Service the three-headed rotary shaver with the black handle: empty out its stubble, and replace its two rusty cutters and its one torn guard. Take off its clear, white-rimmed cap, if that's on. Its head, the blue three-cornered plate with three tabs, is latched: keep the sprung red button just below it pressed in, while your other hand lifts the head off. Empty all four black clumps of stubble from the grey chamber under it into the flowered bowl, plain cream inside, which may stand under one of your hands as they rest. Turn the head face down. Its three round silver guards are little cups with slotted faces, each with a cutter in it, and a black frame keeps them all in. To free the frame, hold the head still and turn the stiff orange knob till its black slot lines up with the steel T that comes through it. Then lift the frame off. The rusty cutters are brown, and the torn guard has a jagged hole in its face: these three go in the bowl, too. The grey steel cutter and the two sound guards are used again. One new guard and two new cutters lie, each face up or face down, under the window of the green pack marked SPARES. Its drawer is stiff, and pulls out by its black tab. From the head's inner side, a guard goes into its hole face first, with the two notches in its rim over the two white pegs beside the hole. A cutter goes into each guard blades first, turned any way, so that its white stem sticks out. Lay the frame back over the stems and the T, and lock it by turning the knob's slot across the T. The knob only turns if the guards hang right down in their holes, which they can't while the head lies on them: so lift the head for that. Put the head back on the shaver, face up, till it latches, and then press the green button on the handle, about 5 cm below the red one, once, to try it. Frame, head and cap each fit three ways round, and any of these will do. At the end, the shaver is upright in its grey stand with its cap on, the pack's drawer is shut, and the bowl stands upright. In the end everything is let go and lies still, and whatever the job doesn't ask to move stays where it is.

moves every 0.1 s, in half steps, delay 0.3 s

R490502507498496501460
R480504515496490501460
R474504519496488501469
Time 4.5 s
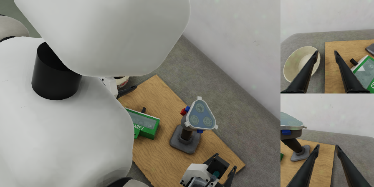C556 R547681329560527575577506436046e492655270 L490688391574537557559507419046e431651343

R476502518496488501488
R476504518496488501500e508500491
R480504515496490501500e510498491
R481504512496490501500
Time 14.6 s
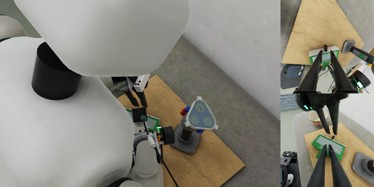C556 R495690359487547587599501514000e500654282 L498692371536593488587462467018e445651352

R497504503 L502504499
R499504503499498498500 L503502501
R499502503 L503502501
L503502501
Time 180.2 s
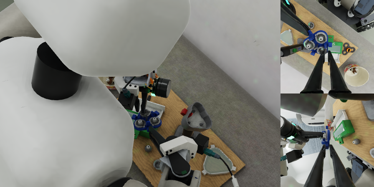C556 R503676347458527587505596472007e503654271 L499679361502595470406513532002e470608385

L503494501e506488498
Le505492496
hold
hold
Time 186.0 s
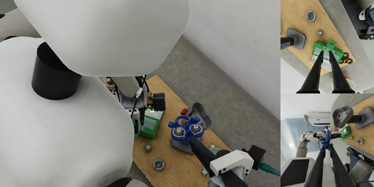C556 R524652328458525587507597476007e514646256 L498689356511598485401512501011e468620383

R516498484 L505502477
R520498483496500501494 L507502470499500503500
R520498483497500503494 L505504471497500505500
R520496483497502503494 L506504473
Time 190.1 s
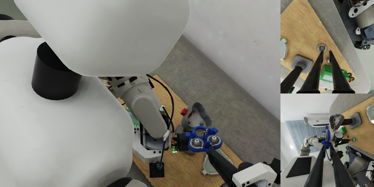C556 R532651322458527587505596473007e517642253 L507695334500599484400500498011e479628362

L500508500
L500508500
L498506501
L498506501
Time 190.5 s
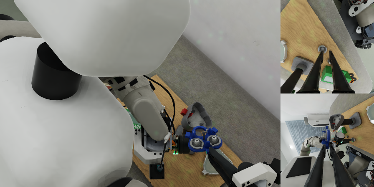C556 R532651322458527587505596473007e517642253 L508697334500599485400500500011e480629361

L498506501
L500506500
L500506500
L498506501
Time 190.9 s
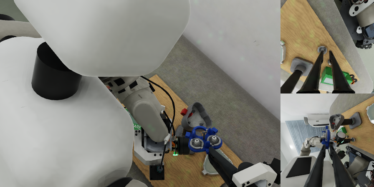C556 R532651322458527587505596473007e517642253 L508698334500599485400500500011e479630360

L498506501
L500506500
L500506500
L498504501
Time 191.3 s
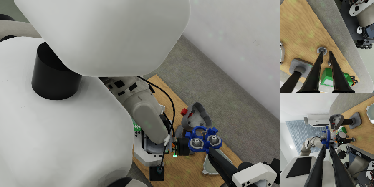C556 R532651322458527587505596473007e517642253 L508699334500599485400500500011e479630359

hold
hold
hold
hold
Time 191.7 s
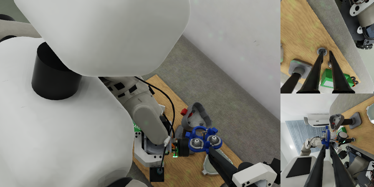C556 R532651322458527587505596473007e517642253 L507700334500599485400500500011e479631358

hold
hold
L500502500500500500490
L500502500500500500490
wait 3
L500488500
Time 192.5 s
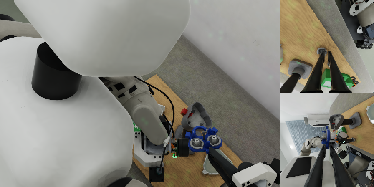C556 R532651322458527587505596473007e517642253 L507700334500599485400500500003e479631358

L500474500
L504466501
L504466501
L504480501
L505492503
L504498501
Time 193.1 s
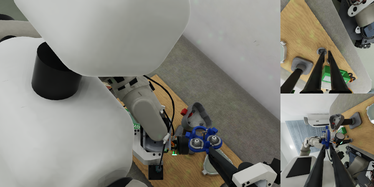C556 R532651322458527587505596473007e517642253 L507695334499599485400499500003e480629361

L504498501
hold
hold
hold
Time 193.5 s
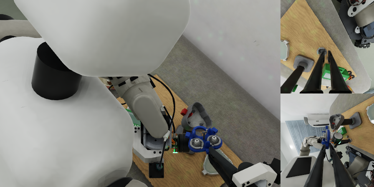C556 R532651322458527587505596473007e517642253 L507694334500599486400500500003e480627363

hold
L496494508497508497498
L489490518494516494498
L485490526495518491498
L488492521496514493498
L490492522496514495498
L491490526496516495498
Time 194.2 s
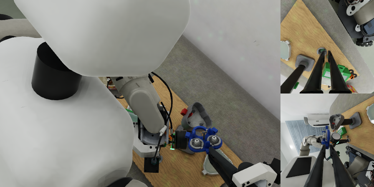C556 R532651322458527587505596473007e517642253 L506692336502598482400503508003e479626366

L492488528496516495498
L493488525496516495498
L495492516499510496498e505476509
L497492518499510496498e508474506
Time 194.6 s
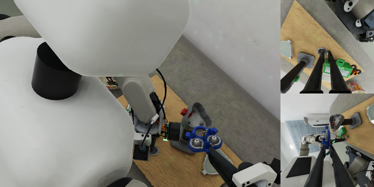C556 R532651322458527587505596473007e517642253 L504690340504598478402508519003e478622372

L498488521496514495498
L498486526496514495498
L498486526496514495498
L499486523499512496498
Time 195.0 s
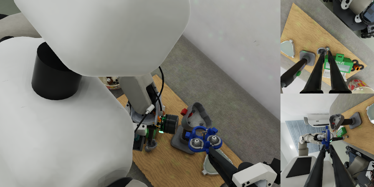C556 R532651322458527587505596473007e517642253 L503688344505597475405512527003e477618375

R490500507 L498488521499510496498
R482502516501500497494 L498488520499510496498
R477504520503500495494 L498486520499510496498
R476504518503502497494 L500486519497512497498
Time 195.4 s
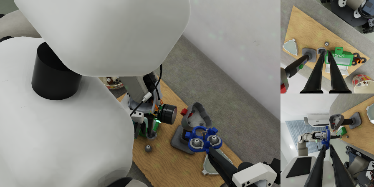C556 R531651322458527587505596473007e517643253 L503685349506596472408516536003e476614378

R476504518503502497494 L500486519497510497498
R476504518503500497494 L498488521499510496498
R481502514503500497494 L499490515499508496498
R483504514 L499486515499508496498
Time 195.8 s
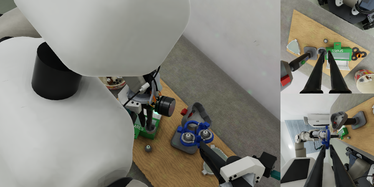C556 R526652326460526588508596475007e515644254 L503682353506595470412520544003e475611381

R480504517503502497494 L496482520497512497498
R478504517 L497482524499512496498
R478506515503502497494 L497482524499512496498
R478506515 L497480522497512497498
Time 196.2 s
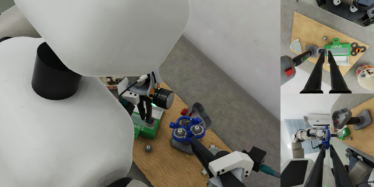C556 R523653329461526588510597476007e513646255 L503680355506594468416522549003e473608382

R481504514503502497494 L497484518499510496498
R485506511 L497484518499510496498
R485506511501502497494 L495482518497512497498e480496515
R483508514501504497494 L496480520499512496498e478496515
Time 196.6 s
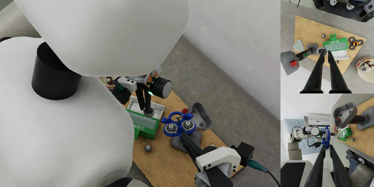C556 R519654332463525589512597478007e510648256 L502676360506594466421525556003e471605384

R483508514 L495482518497510497498
R483508512501502497494 L498480520497512497498
R485508511 L498482520499510496498
R483510512501504497494 L498488513501506497498
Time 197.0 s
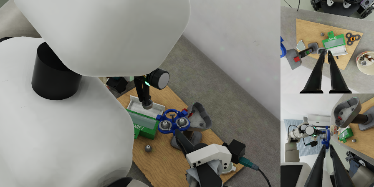C556 R516656334465525590513597478007e508649258 L501672363505593464427528562003e468603387

R483516514501506496494 L498494507499504498498
R481518514 L497498505e488508508
R481518514499504498494 L498498507500504500498e488510508
R487512511 L499498503
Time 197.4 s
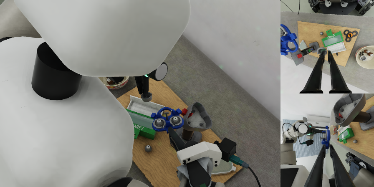C556 R512658337468526591515596478007e506650259 L501669366505593463432530567003e467601388

R488514510497504499494
R489520512497506497494
R488522514497506497494
R490522514497506497494
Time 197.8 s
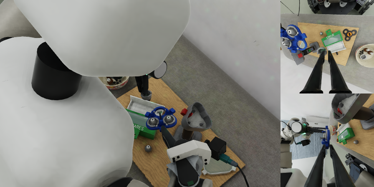C556 R509661339471527592516596477007e503651260 L501668367504593462433531568003e465601389

R490520514497506499494
R488516516
R489514518497504499494
R491512518
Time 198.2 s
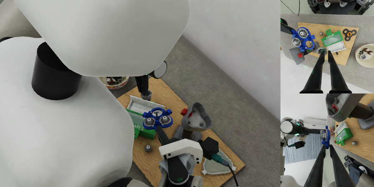C556 R507666342476530592517595474007e501652262 L501668367504593462433531568003e465601389

R490512516500504500494
R493508513
R493504513
R492504515
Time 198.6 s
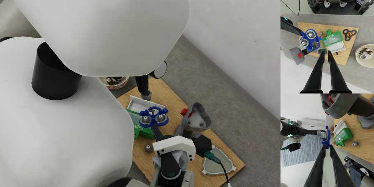C556 R505670345478531592517594472007e499653265 L501668367504592462433531568003e465601389

R492502515499502498494
R493502513
R493502511
R495502510
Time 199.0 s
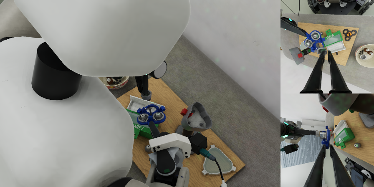C556 R503671348480532593517594471007e498654268 L501668367504592462433531568003e465602389

R495500510502502499494
R497500509
R497500505
L500504500
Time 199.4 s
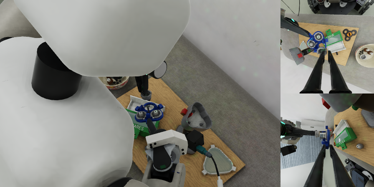C556 R502672350480532593517594471007e497654269 L501668367504592462433531568003e465602389

L500506500
L502506499
L502506499
L501506497
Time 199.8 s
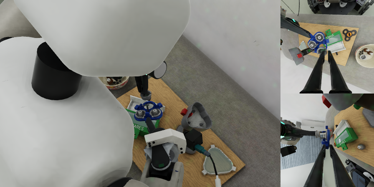C556 R502672351481532593516594471007e497654270 L501669367504592462433531568003e465602389

L501506497
L502506499
L504506499
L502506499
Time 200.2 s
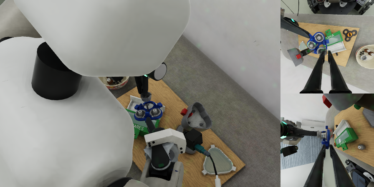C556 R502672351481531593517594472007e497655270 L501670367504592462433530568003e466603388

L502504499
L502504499499502498498
L501506497
L501506497
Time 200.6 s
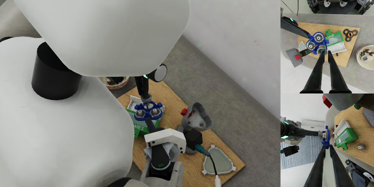C556 R502672351481531593517594472007e497655270 L501671367504592462433530568003e466604388

L502504499
hold
hold
hold
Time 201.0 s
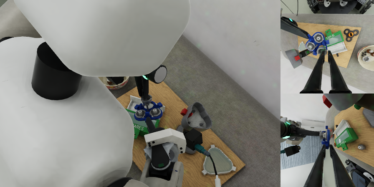C556 R502672351481531593517594472007e497655270 L501672366504592462434531568003e466604388

hold
L502504499
L502506499501500497498
L501504497
L499504498501500497498
L501504497
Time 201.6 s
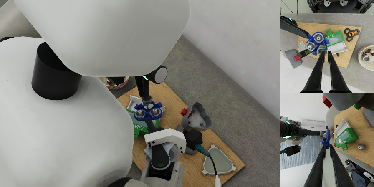C556 R502672351481531593517594472007e497655270 L502672366504592462434531568003e467605388

L501504497499498498498
L501504497
L501504497
L501504497
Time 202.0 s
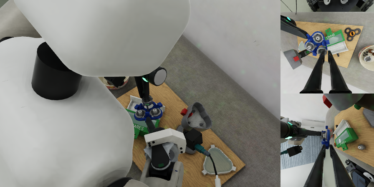C556 R502672351481531593517594472007e497655270 L502673366506593463435532569003e467605388

L501504497
L501504497
L501504497
L501504497
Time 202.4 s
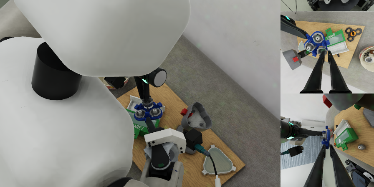C556 R502672351481531593517594472007e497655270 L502674366507593463434532568003e467606387

L502506499
L502506499
hold
Le493508504
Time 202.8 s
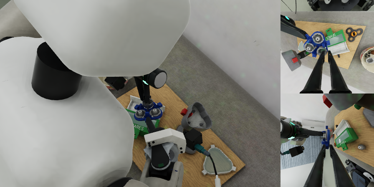C556 R502672351481531593517594472007e497655270 L502675365507592462434532568003e467607387

Le493506504
hold
hold
hold
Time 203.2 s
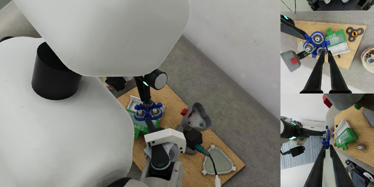C556 R502672351481531593517594472007e497655270 L502676365507593463435532568003e467608387

L500502500
L500504500
L500504500
L500502500502500499514
L500502500502500499508
hold
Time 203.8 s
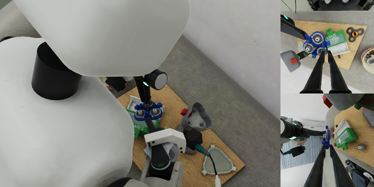C556 R502672351481531593517594472007e497655270 L502676365507592462434533568003e467608387

hold
hold
hold
hold
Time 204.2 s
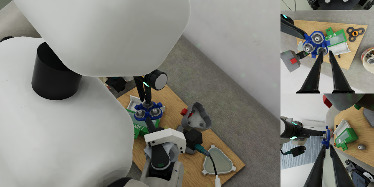C556 R502672351481531593517594472007e497655270 L503676365507593463434532568011e467608387

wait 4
L497488505
L496478508
L497470511
L498482507
R505504490 L501492504
R511508482
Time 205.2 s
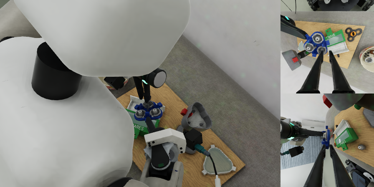C556 R502672351481531593517594472007e497654270 L502674366507593463434532568011e466607388

R514512477
R513512475
R515512474
R515512474498500501494
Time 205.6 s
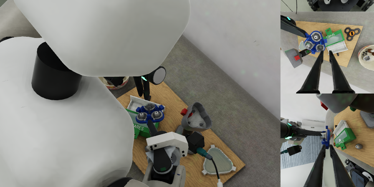C556 R503672349481531593517595472007e497654268 L502672367507593463434532568011e465605389

R513512475
R509510482
R511508482 L501504496502506499505
R514508477498498501494 L502506493504510499505
